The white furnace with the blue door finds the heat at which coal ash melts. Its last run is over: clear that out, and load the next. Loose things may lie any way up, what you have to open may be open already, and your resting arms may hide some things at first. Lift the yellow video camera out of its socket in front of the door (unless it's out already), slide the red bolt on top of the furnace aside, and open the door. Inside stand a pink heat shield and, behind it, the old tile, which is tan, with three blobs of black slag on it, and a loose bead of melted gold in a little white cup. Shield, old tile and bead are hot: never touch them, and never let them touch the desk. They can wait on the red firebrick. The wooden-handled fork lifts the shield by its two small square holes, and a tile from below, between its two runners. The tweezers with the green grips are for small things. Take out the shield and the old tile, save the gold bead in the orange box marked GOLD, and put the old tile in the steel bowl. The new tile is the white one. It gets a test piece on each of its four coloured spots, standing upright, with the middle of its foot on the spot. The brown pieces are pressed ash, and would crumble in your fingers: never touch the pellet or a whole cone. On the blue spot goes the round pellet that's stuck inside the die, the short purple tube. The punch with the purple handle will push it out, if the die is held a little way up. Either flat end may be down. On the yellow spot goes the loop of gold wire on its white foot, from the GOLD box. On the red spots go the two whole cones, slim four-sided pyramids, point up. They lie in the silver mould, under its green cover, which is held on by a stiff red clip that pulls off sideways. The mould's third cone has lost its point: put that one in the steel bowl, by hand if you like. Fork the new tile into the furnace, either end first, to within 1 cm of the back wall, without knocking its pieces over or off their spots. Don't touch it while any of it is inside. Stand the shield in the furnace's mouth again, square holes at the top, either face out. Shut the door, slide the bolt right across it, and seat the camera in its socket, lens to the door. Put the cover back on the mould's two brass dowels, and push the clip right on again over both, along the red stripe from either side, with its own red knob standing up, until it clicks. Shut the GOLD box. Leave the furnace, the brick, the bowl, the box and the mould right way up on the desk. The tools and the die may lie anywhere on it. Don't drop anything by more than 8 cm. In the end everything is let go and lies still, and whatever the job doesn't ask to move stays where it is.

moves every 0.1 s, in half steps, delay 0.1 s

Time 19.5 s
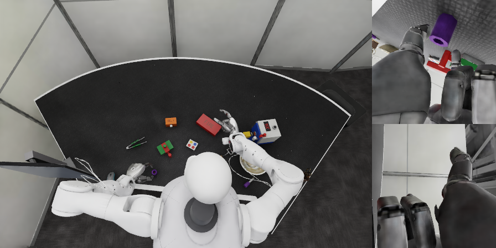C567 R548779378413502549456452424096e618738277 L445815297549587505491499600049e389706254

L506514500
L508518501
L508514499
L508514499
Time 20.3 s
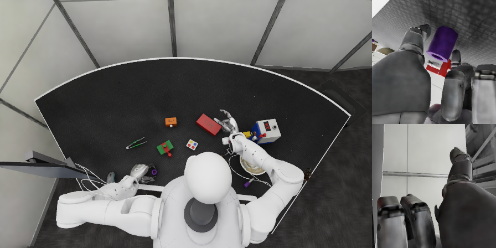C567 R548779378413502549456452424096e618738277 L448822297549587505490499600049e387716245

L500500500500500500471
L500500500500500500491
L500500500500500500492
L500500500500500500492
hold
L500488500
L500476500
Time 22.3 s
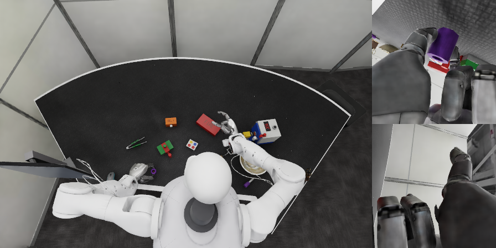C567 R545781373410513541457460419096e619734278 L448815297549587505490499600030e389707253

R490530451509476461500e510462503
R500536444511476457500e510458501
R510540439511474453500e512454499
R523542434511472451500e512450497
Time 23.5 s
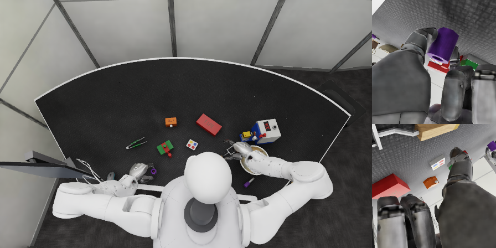C567 R567805327448585506500507400096e627704271 L448815297549587505490499600030e389707253

R558512420504480474500e510464467
R550506420505482480500e510468467
R541502425505484484500e510472467
R531500430503486488500e508476467
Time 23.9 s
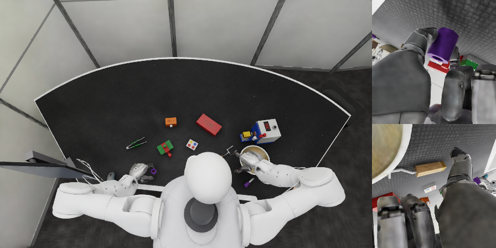C567 R579808309464593502517509402096e629696264 L448815297549587505490499600030e389707253

R523498436503488492500e508482471
R516498445504490494500e506486473
R511496453502492496500e504488478
R505496464502494498500e503490482
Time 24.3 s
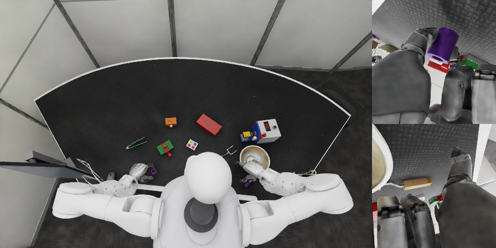C567 R583807296470595501526510404096e631692259 L448815297549587505490499600030e389707253

R502498476502494498500e503494486
R501498486e501496492
R500498494e500498496
R500500500
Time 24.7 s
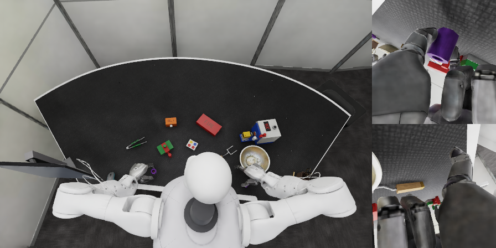C567 R584807291471596501530510405096e631691256 L448815297549587505490499600030e389707253

hold
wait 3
R502504496500498498500e500500502
R507512487497496490500e498498504
R514520477497492482500e495496510
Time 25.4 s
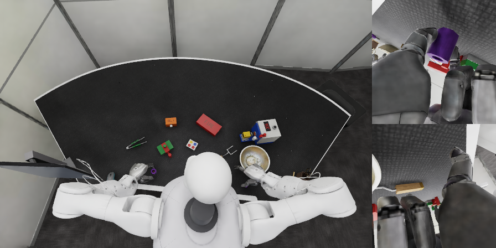C567 R584808290472596500531509405096e631691256 L448815297549587505490499600029e389707253

R522526468498486476500e493496515
R527528464502482472500e491496517
R530526466504482470500e491496519
R528522472508480471500e491496521
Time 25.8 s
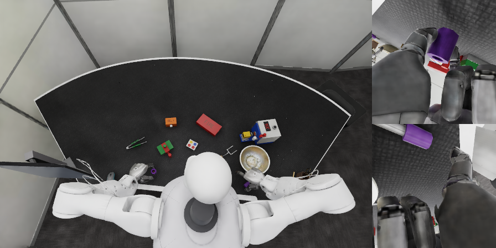C567 R589813284491600499542502409096e630690259 L448815297549587505490499600029e389707253

R525516478510478473500e489498521
R519510485512480477500e491498519
R515504491513482483500e493498515
R510500495509486487500e493498511
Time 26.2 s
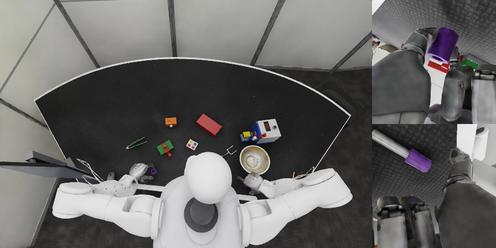C567 R594816280510599507556501417096e628690263 L448815297549587505490499600029e389707253

R504500498505492492500e497498508
Re498500504
hold
hold
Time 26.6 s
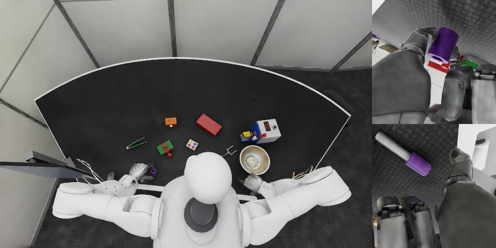C567 R595816279514598511560500420096e627689265 L448815297549587505490499600029e389707253

hold
hold
R498500502500500502460
R498502502500500502460
R496504502500498500467e520508465
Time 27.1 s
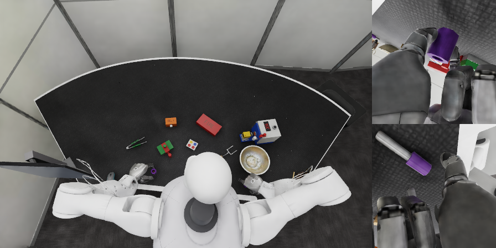C567 R595816279514598511560501420062e627690264 L448815297549587505490499600029e389707253

R496504502500498500485e523510456
R498508504502500502494
R502514502
R502518502
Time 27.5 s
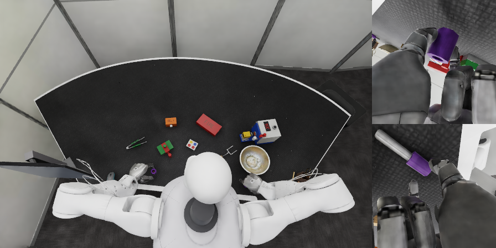C567 R595818280513598512561501421037e631692258 L448815297549587505490499600029e389707253

R502520502
R504520502e516526473
R504520502e516528471
R500514504500500500491
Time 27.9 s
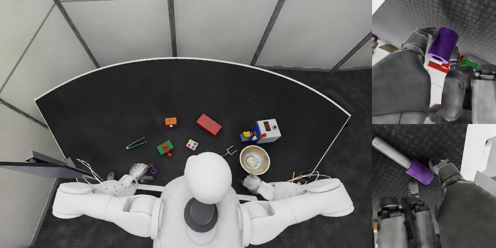C567 R595822280513598512561501421037e633697255 L448815297549587505490499600029e389707253

R500508500498500500491
R500500500
R500500500
R500494502
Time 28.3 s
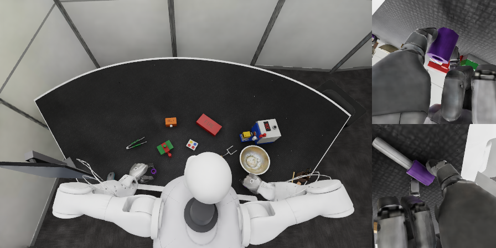C567 R595822280513598512562501421028e633697255 L448815297549587505490499600029e389707253

R502490500
R500496502e498496502
hold
hold
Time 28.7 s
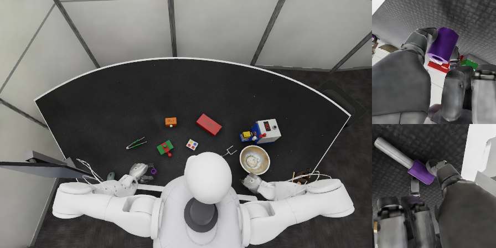C567 R596821280513598511561501421028e633696255 L448815297549587505490499600029e389707253

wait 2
R500502500
R500504502
R500504502502498500500
R500506500
R500506500
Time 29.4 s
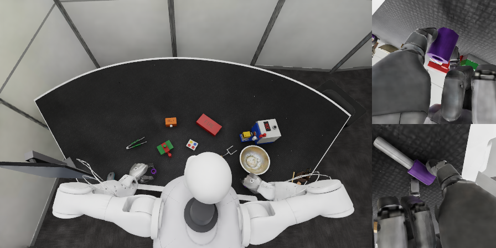C567 R595822281513598512562502421028e633697255 L448815297549587505490499600029e389707253

R500506500
R502504500
hold
hold
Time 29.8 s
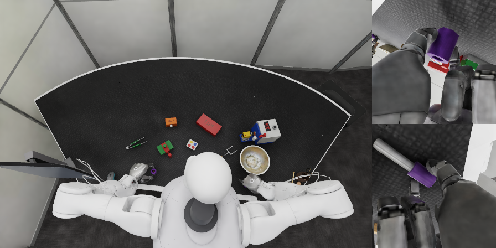C567 R596823281513598512562502421028e634698254 L448815297549587505490499600029e389707253

hold
R500500500500500500481
R500498500500500500481
R500500500500500500492
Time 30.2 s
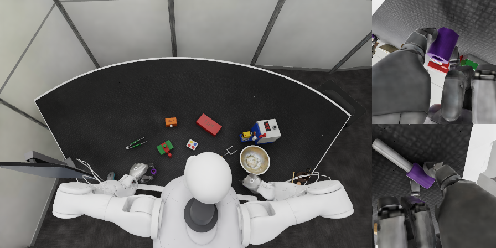C567 R596823281513598512562502421019e634698254 L448815297549587505490499600029e389707253

R498500500500500500492
R500500500500500500492
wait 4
R500488500
R500476500
R502472502
